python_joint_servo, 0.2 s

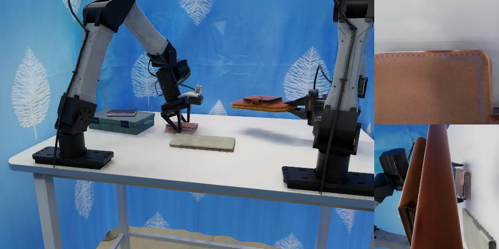R joints -18 110 49 -31 -86 -2, 317 -237 103, 31 95 -7, -3 -7 -100, 13. L joints -26 114 74 -42 19 67, 322 95 22, -3 -34 -94, -100 7 1, 96. Camera -656 -136 320, 94 21 -28, 22 -98 0
right.servo_j([-0.315, 1.923, 0.856, -0.547, -1.499, -0.033])
right.gripper.move(0.013)
left.servo_j([-0.448, 1.996, 1.287, -0.736, 0.329, 1.169])
left.gripper.move(0.096)

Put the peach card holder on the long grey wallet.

right.gripper.move(0.000)
left.servo_j([-0.447, 1.993, 1.269, -0.725, 0.315, 1.169])
left.gripper.move(0.097)
